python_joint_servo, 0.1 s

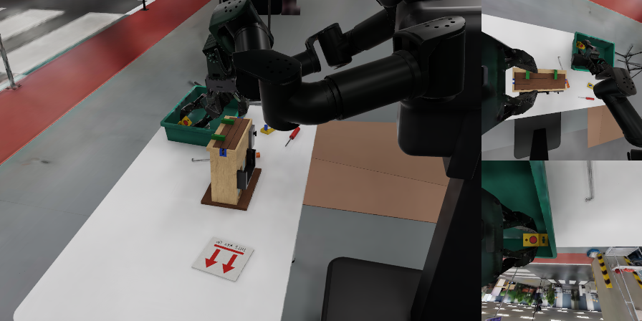R joints -53 -27 65 -56 24 23 19, 720 -266 61, 77 1 -64, 64 0 77, 36. L joints -83 30 -73 -105 24 72 -63, 470 11 264, 1 -38 -93, -100 -3 0, 49. Camera 152 1109 837, 21 -82 -54, -97 -25 0
right.servo_j([-0.924, -0.469, 1.136, -0.971, 0.418, 0.397, 0.337])
right.gripper.move(0.036)
left.servo_j([-1.454, 0.531, -1.274, -1.838, 0.420, 1.259, -1.097])
left.gripper.move(0.049)

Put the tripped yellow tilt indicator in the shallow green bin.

right.servo_j([-0.927, -0.470, 1.135, -0.969, 0.418, 0.396, 0.337])
right.gripper.move(0.028)
left.gripper.move(0.050)
